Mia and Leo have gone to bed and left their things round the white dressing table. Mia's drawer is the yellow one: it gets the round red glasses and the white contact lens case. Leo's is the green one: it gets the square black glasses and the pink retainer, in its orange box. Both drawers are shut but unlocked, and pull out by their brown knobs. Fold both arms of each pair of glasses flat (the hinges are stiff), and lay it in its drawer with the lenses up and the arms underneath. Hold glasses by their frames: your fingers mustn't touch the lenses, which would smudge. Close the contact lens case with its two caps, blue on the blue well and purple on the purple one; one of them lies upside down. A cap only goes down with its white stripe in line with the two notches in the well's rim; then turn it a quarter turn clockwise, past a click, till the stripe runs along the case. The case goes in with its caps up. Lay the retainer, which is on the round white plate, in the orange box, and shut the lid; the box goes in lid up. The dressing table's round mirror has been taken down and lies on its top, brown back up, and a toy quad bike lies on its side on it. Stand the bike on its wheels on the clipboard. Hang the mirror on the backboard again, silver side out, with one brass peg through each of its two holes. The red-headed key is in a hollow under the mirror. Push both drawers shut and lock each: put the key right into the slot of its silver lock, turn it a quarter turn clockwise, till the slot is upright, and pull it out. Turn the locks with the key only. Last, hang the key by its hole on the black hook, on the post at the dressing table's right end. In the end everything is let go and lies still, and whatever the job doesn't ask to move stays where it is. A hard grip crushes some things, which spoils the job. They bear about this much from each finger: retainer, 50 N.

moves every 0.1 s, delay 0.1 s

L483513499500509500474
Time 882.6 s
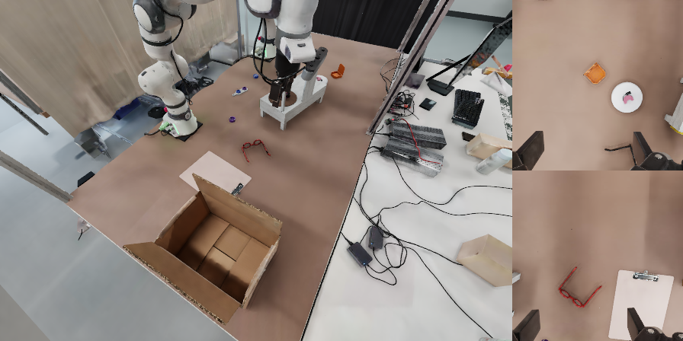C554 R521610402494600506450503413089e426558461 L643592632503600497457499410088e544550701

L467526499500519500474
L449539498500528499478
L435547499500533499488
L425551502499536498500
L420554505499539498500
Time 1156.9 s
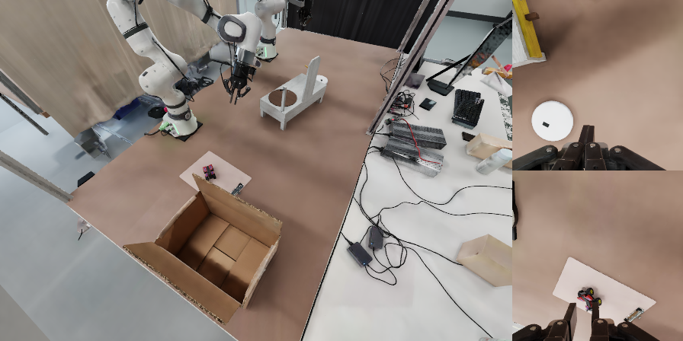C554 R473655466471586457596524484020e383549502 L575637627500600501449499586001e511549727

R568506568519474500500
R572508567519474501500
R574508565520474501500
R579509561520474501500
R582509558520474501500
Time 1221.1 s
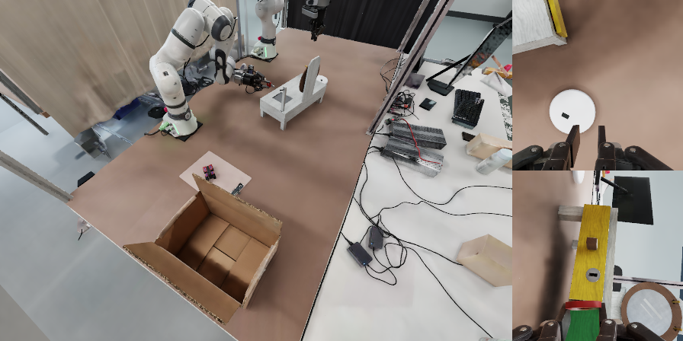C554 R520693564594509467513401511034e447585525 L594647617499600500449499586022e526547710

R476479472468497534490
R472482468467496535490
R469486466466496535490
R467489465466496535490
R468491467467496535490
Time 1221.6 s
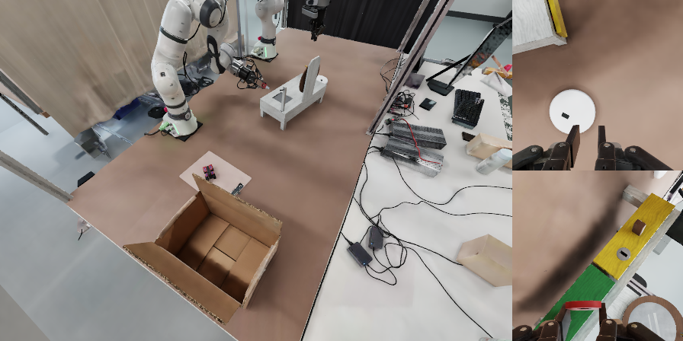C554 R511689554583534457553429546034e439569514 L594647617499600500449499586022e526547710

R470492469468496535490
R476492475472496531490
R481492481476497527490
R487494487482497521490
R492495491486498516490
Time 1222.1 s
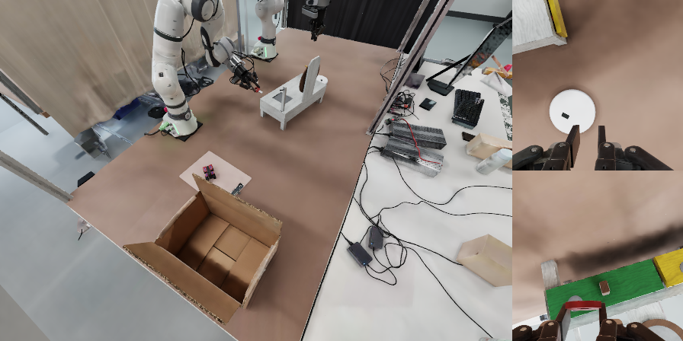C554 R501689544568547443572474565034e433563510 L594647617499600500449499586022e526547710

R497495492488498513490
R501495492489499511490
R508497490492499508490
R513500489495500505490
R512500493497500503490
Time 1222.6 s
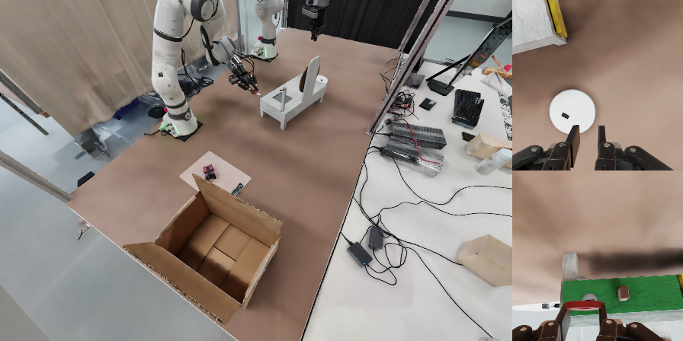C554 R498689538561549437573498569034e434563509 L594647617499600500449499586022e526547710

R510500497
R508500502
R507500504
R507499505
R507499505
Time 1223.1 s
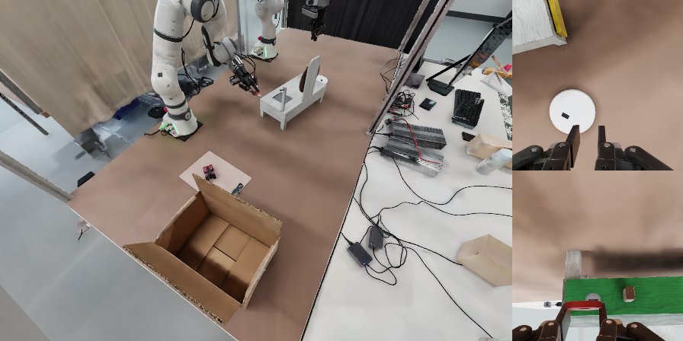C554 R499690536559549436573500568034e434563508 L594647617499600500449499586022e526547710

R506500504
R504500503
R502501503
R500501502
hold
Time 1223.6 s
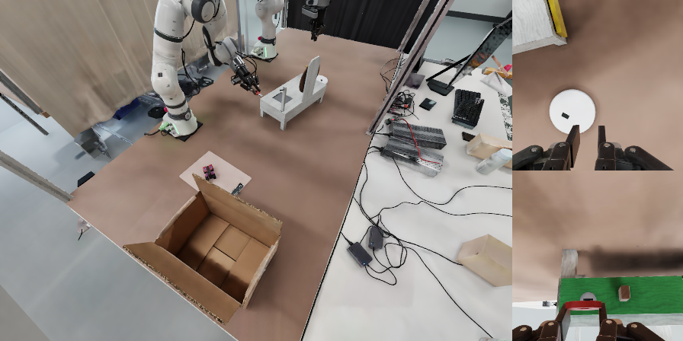C554 R501689537559549436573501568034e435564508 L594647617499600500449499586022e526547710

hold
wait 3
R502504497501501499490
R503509494
R504511492
R504511492
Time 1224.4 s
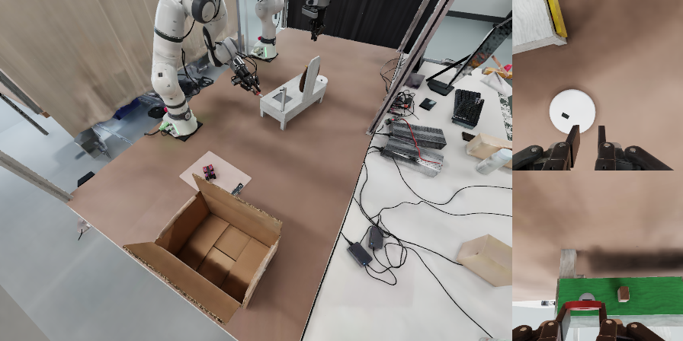C554 R502690536560549436573501569034e435564508 L594647617499600500449499586022e526547710

R504509493
R504506494
R502504496503500500490
R501503498503500500490
R499502498
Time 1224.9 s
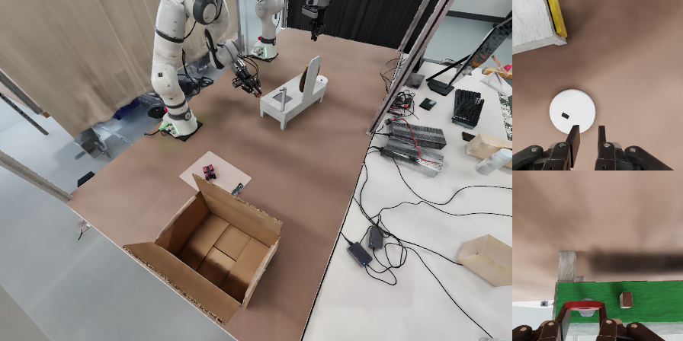C554 R504692534560548436573501569034e437565508 L594647617499600500449499586022e526547710

R499501498
R499501497
R499501497
R498501497
R498500497
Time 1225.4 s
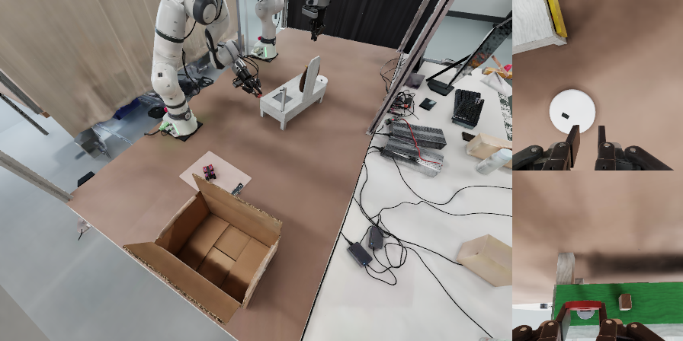C554 R504693534560549437573500569034e437565508 L594647617499600500449499586022e526547710

R497499498
R497498500
R498497501
R499496501
R500497500
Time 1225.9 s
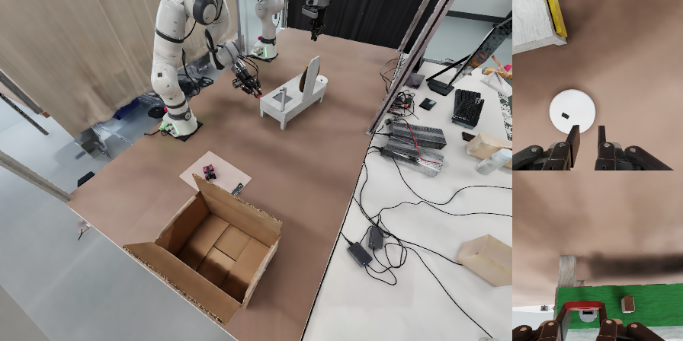C554 R503693534560550437573500569034e437565507 L594647617499600500449499586022e526547710

R500497499
hold
hold
hold
hold
